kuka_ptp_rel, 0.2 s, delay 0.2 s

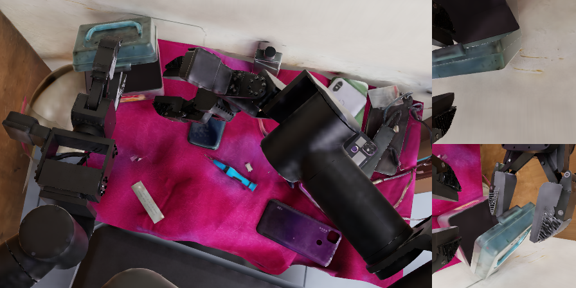R joints -42 -13 65 -80 -14 28 40, 405 175 127, -1 77 -64, 100 1 1, 36. L joints 23 29 -24 -118 109 -39 7, 428 262 169, 93 10 -35, 35 3 94, 62. Camera 200 9 1060, 14 5 -99, 32 -95 0

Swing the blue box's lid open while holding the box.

R: PTP_REL {A1 -0.22, A2 0.95, A3 0.41, A4 1.73, A5 0.23, A6 -1.00, A7 0.19}
R: GRIP(30.9)
